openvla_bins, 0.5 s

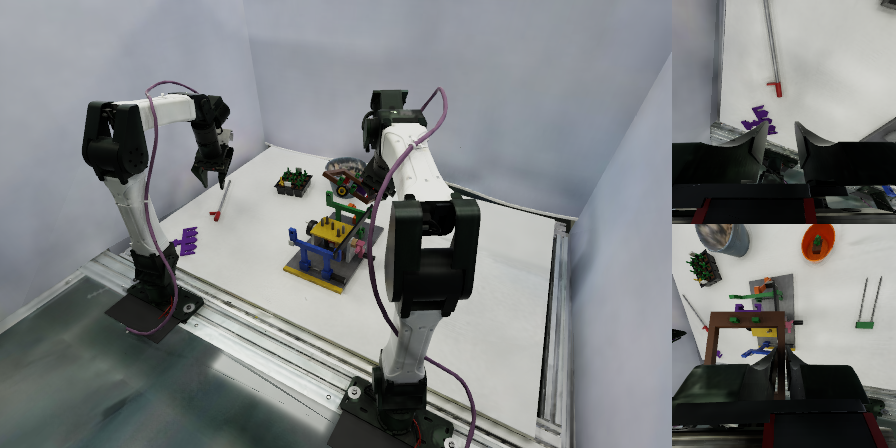R 90 -66 784, 7 23 97, 81 55 -19, 11. L -361 -123 1028, -8 55 83, 99 11 2, 44. Camera 692, -1 -77 -63

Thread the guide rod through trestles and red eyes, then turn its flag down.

128 128 128 128 128 128 0 114 152 145 126 122 108 129
